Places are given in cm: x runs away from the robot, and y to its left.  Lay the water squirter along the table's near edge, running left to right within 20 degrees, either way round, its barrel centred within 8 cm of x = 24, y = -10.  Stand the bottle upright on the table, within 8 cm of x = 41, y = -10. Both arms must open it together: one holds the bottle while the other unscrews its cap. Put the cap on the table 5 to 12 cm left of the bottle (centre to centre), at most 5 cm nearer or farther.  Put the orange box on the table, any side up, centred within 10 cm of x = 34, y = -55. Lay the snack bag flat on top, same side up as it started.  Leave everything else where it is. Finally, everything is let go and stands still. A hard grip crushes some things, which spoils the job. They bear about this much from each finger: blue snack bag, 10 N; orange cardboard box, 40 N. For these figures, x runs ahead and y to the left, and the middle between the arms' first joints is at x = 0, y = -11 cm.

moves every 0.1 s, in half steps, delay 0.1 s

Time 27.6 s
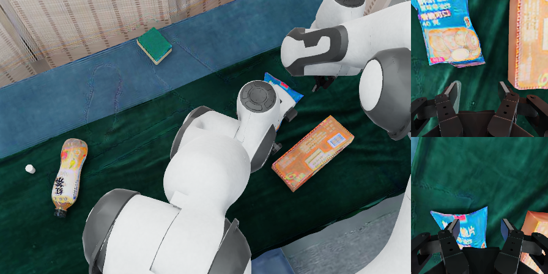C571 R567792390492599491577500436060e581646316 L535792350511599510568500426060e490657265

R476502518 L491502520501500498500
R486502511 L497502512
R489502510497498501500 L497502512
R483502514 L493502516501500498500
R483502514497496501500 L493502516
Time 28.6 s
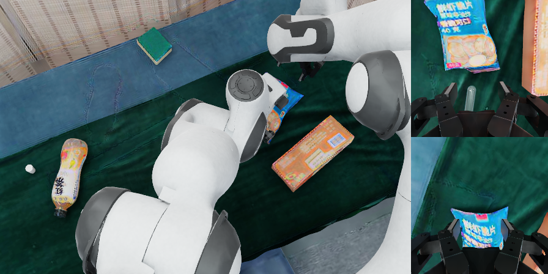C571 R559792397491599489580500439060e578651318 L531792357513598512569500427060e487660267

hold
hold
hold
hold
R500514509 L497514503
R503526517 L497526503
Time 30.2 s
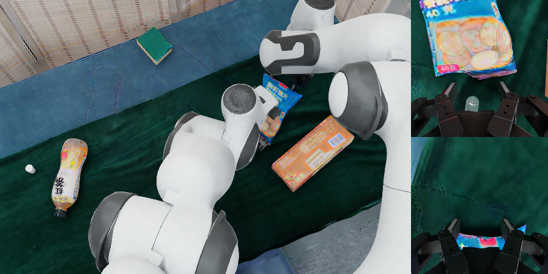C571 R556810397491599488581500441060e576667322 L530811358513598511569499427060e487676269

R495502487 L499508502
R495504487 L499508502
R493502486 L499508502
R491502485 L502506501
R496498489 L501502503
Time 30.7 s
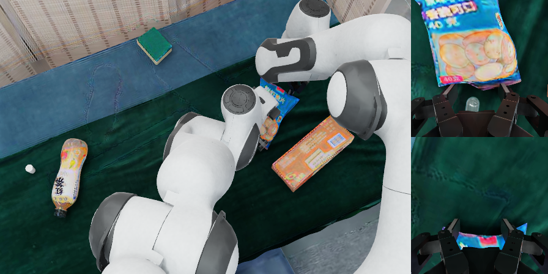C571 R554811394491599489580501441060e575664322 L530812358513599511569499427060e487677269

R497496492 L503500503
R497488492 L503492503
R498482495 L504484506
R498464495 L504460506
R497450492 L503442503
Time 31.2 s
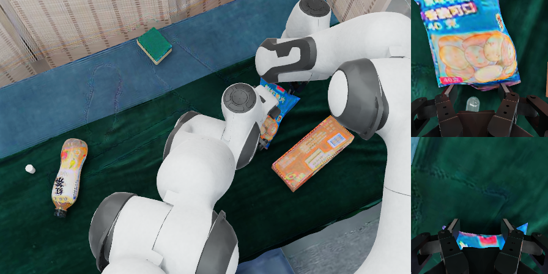C571 R553808394491599489580501441060e575662321 L530810358513599511569499427060e487675269

R496440489 L502434501
R497442488 L502438501
R496456489 L502454501
R496466489 L502464501
R496484489 L501482503
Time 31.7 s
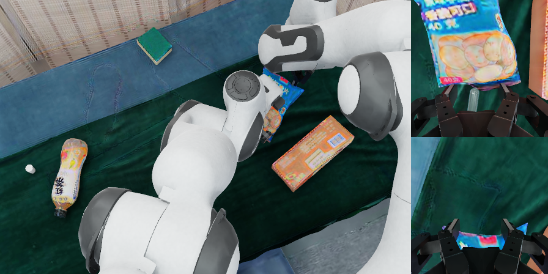C571 R554795394492599489581500441060e575652319 L530796358513599511568499427060e487664268

R496496489 L501494503
R495502491
R494502493 L500498504
R496502494 L502496505
R496502494 L502496505
R496502494 L502496505
R496502494 L503496503
R496502494 L503496503
R496502494 L503496503
R496502494 L503496503
R496502494 L503496503
R496502494 L503496503
R504502486500502500500 L507496499
R511502481 L514496493502504501500
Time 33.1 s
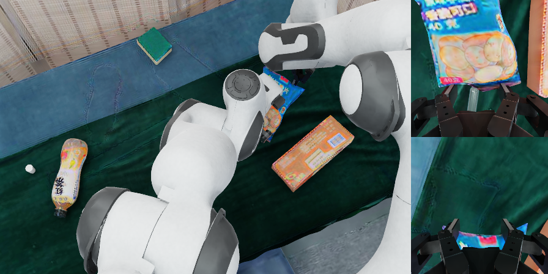C571 R554794393491599489580500440060e576650318 L530795358513599511569499427060e487662267

R529500465500506500500 L526496481502508501500
R540498455498508499500 L535494472502510501500
R546496446500510500500 L540494465503510499500
R545498446500510500500 L538494465503512499500
R545498446500512500500 L537494466503512499500
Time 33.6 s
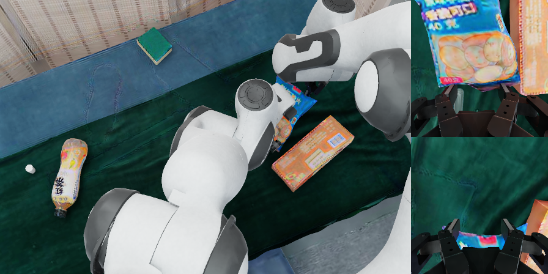C571 R564794384491599490575500434060e580644315 L538795350513599510562500422060e490660266

R545498446499510502500 L539494467500512500500
R546496448500510500500 L541492468501510498500
R544498447500510500500 L540494465501512498500
R542498447500510500500 L537494466503512499500
R542498447499510502500 L539494467502512501500
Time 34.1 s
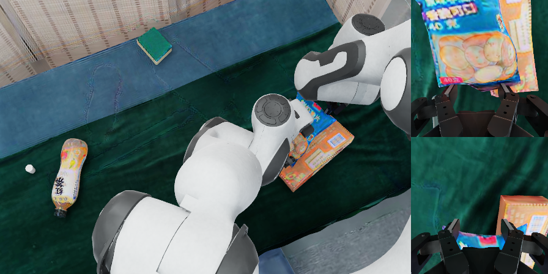C571 R576793373490599491569500427060e586638311 L546795342514599508555499416060e493657264

R544498447499510502500 L542492466502512501500
R544498447499510502500 L542494466501512498500
R536502450500510500500 L536500470501510498500
R533506456500508500500 L534504474501508498500
R514520474 L520518485
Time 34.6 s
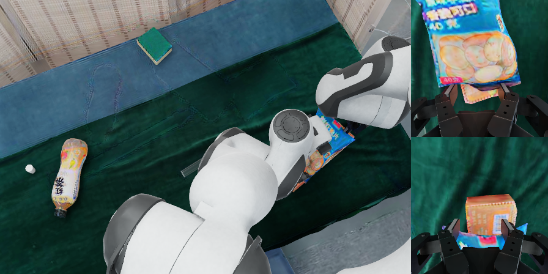C571 R589794360489599492560500420060e593635308 L556795332515599507546499411060e497656261

R502532490 L510528498
R492532499 L501528507
R494522499 L504518506
R505504502 L502502501
R510498507 L494496493
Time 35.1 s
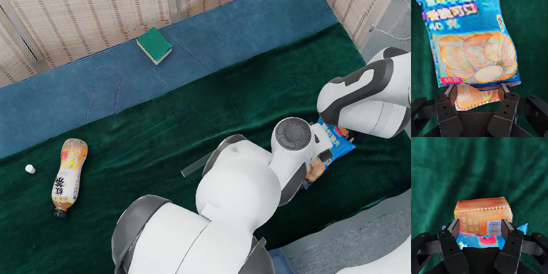C571 R589799359488599492560501420060e594638310 L557800332515599507546499411060e498659262

R518498513 L484494486
R524496520 L477494478
R519464515 L483464484
R509434509 L493434490
R502430501 L499430493
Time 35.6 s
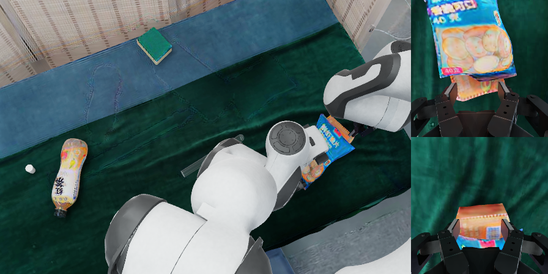C571 R592795361488599492560500420060e595637308 L554795330516598508546500411060e497655261

R502450501 L493456490
R504488500 L493492490
R504498502 L497504492
R503498503 L498502495
R503498503 L498502495
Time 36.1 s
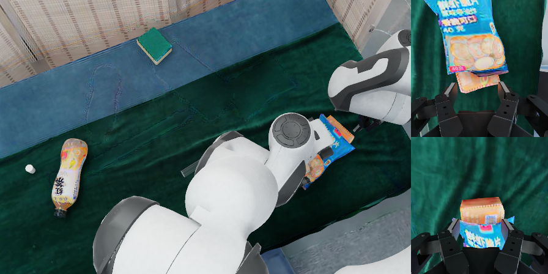C571 R592787361488599491560500420060e594630304 L554787330516598508546500411060e495647259

R505498504 L498502495
R503498503 L498502495
L499500497
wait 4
R498498499500502500495 L485500500500498500525
R497496497500502500495 L470500499502494501525
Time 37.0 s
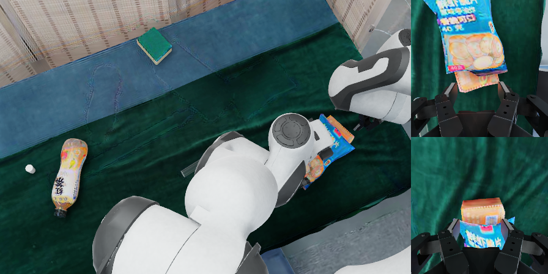C571 R592786362488599492560500420059e594629303 L553787329515599507546499411062e495647259

R490490493501504498500 L445500499503490499521
R485484489501508498500 L435502499503488499513
R478480486501510498500 L428502498503486499500
R479478484499510497500 L429500501503486499500
R478478486499510497500 L433500498503486499500
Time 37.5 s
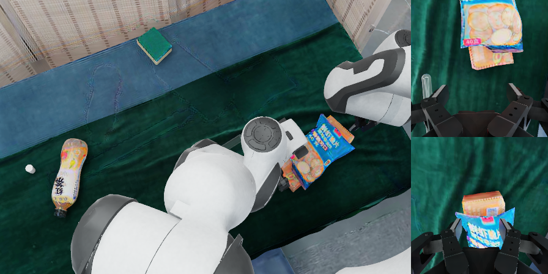C571 R589783360489599493556500417055e591626301 L539788329515598510554500416085e489643259

R478478486501510498500 L431500497503488499500
R478478486501512498500 L430502499503488499500
R479480484501512498500 L430500499503486499500
R476478485501510498500 L432500500503486499500
R476478485501510498500 L434500501503488499500
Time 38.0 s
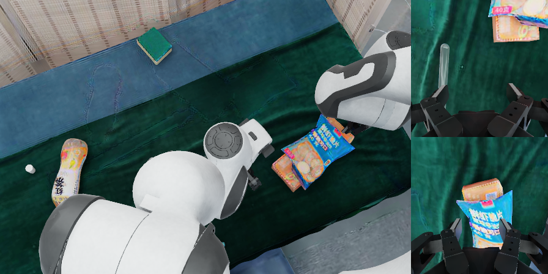C571 R583777356490599494547499412055e586620297 L519788329514598514566501425085e481639260

R479478484501510498500 L432500500503488499500
R478478486501510498500 L432500500503486499500
R478478486502512496500 L433500498503486497500
R479478484500512496500 L435500499503488497500
R477480483499510497500 L432500500501488498500
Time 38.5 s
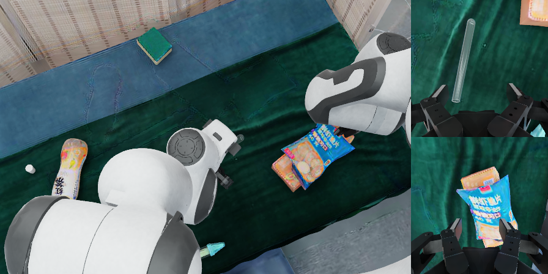C571 R578772353492600496539499408055e582616292 L503788329514598517574502432085e473638261

R478480486501510498500 L432500500501486498500
R481478485501510498500 L435500499503486499500
R479478484501510498500 L435502499503486499500
R476478485501510498500 L433502498503486499500
R478478486501510498500 L433498502503488499500
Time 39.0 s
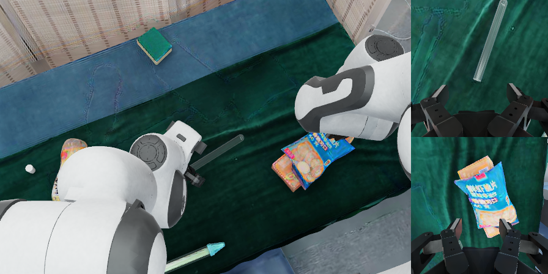C571 R571766349493600497529499404055e577611285 L483789329512597520583502444085e462637262

R479478484499512497500 L434498501503488499500
R479478484499512497500 L433500498501488498500
R479478484499510497500 L435502499503486497500
R479478484501510498500 L432502500503486497500
R481478485501510498500 L432502500503488499500
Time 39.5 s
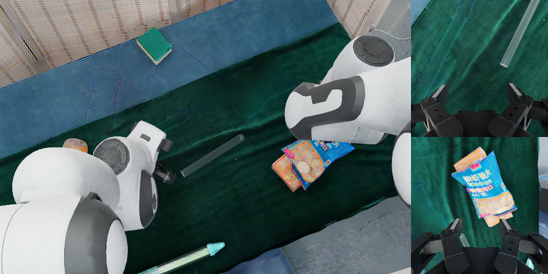C571 R566761346494600498521499402055e574607280 L467789329511597523588501453085e452637261

R481478485501510498500 L436502501501488498500
R479480484499510497500 L435502503503486499500
R479478484499510497500 L434502501503486499500
R478478486500510496500 L431504502503488499500
R481478485500510496500 L436504501503488499500
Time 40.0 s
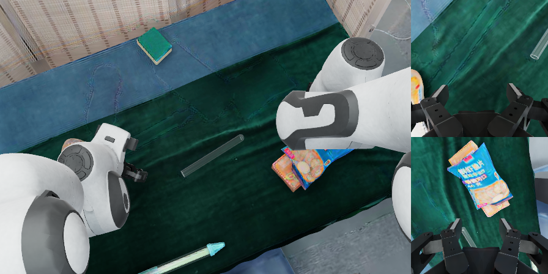C571 R560755343496600499512499401055e572604272 L449789329508596526593501464085e442637259

R481480483499510497500 L434502505503486499500
R481478485501510498500 L435504503503486499500
R480478486501510498500 L433502502503486499500
R477478483501510498500 L431504502501488498500
R488488488499506497500 L462504502501494498500
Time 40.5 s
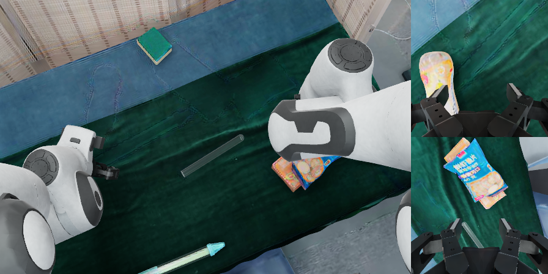C571 R554749339498600500502500400055e571601264 L429789329505596528597501478085e432639257

R491488491499506497500 L470502504501494498500
R490490493499508497500 L470502504503492499500
R486486492501506498500 L455502502503490499500
R493490492 L469504501
R497494492501502498500 L483504503
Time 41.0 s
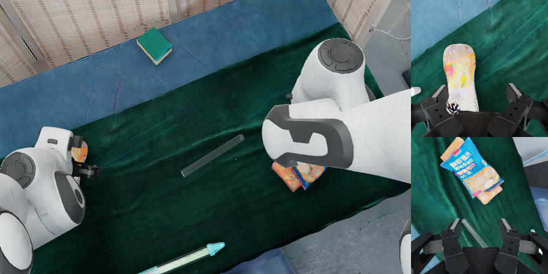C571 R551746338499600500497500400055e571600260 L421790329505595530599500483085e427640255

R495494496499504497500 L487502505500498500500
R494494495 L479502503500496500500
R494494495 L478502499500496500500
R497496497500502500500 L485502500500496500500
R495496496 L487504500
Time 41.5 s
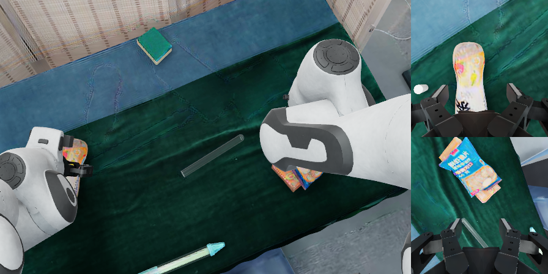C571 R550745337499600500495500400055e571600258 L417790329504595530599500486085e424641254

R495494496500504500500 L486504502500496500500
R494494495 L484504501
R497496497 L490502502
L497502501
hold
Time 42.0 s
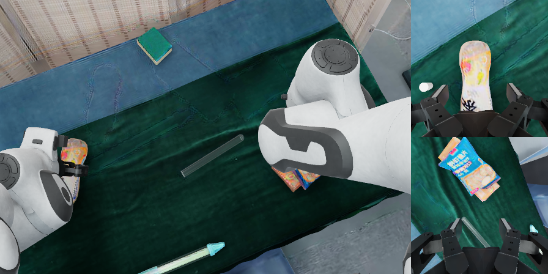C571 R549744336499600500493500400055e571600257 L414790329504595530599500488085e423641253

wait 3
L497514503
L494524504
L492544503
L493554501502498501500
L495556502
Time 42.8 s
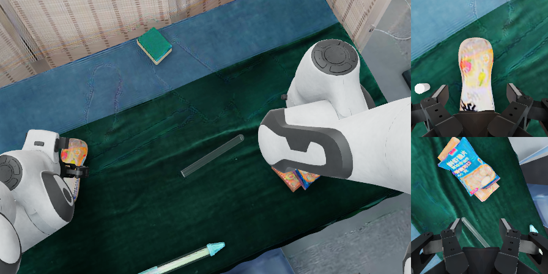C571 R549744336499600500493500400055e571600257 L413796329504595530599500488085e422646255

L497554503
L498540504
L498532504
L499516502500500500460
L497504501500500500460
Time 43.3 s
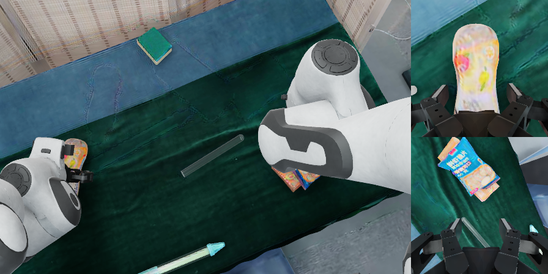C571 R549744336499600500493500400055e571600257 L413807329504595530599500489081e420656259

L497496501500500500460
L498498499500500500460
L499500497500500500460
L499500497500500500460
L499500497500500500460
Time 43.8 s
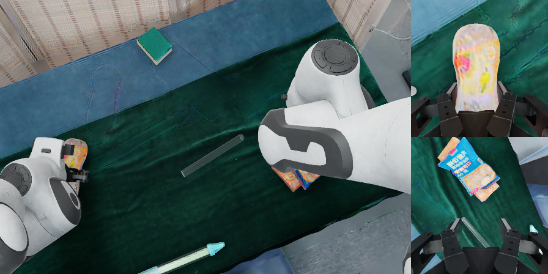C571 R549744336499600500493500400055e571600257 L413807329504595531599500489054e419656259

L499500497500500500460
L498500499500500500460
L500500500
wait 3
L500486500
L500472500
L499446502
L500428504
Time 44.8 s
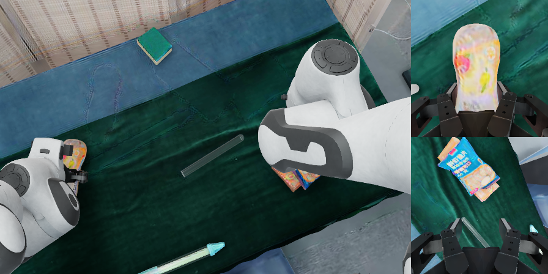C571 R549744336499600500493500400055e571600257 L412804329504595530599500489053e420654258

L503436503
L504454502
L504482502
L503492503
L502496505
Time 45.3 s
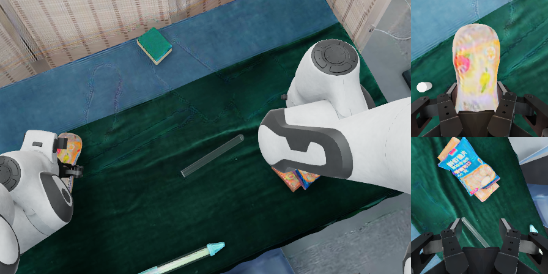C571 R549744336499600500493500400055e571600257 L413794329504595530599500489053e421644254

L502496505
L502496505
L502496505
L500496504
L498496504
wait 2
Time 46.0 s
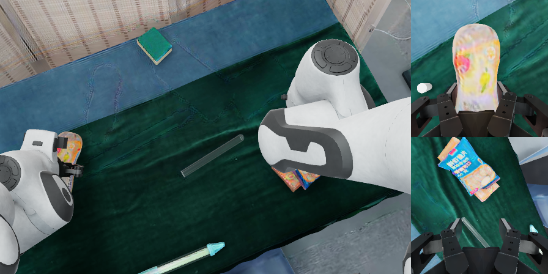C571 R549744336499600500493500400055e571600257 L413793329504595531599500489053e422644254

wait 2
L511496494492494494490
L524494491485488489490
L535486490477482483490
L538486489475478482490
R491502496500502500500 L538488484472478480490
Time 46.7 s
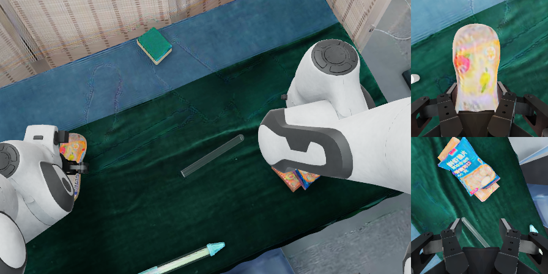C571 R549744336499600500493500400055e570600257 L418792327511597520599489500053e425641254

R479502493500504500500 L535488485473478483490
R458504485500508500500 L537488486473478483490
R446504480500510500500 L539488487473478481490
R441506480500510500500 L538488484473478481490
R443506481500510500500 L533488484473478481490
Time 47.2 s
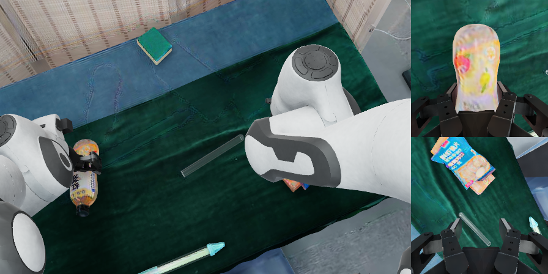C571 R541744333500600500487500401055e569600257 L429788323526597500594475524053e431637255

R445506481500510500500 L535490485473478481490
R442506482500510500500 L539492487473478481490
R442504482502512501500 L537496486473478481490
R442506482502512501500 L537496486473478481490
R443506481500510500500 L539496487472478480490
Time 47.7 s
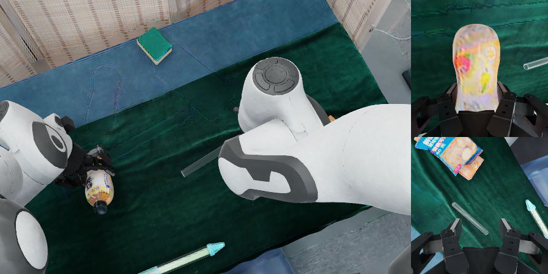C571 R526746328500600500477500403055e566600258 L440786319544589486581468549053e431639256

R443506481500510500500 L537496486472478480490
R442504482500510500500 L537498486473478481490
R442504482500510500500 L537500486473478481490
R442506482500510500500 L540500485472478479490
R445506481500510500500 L541502488472478479490
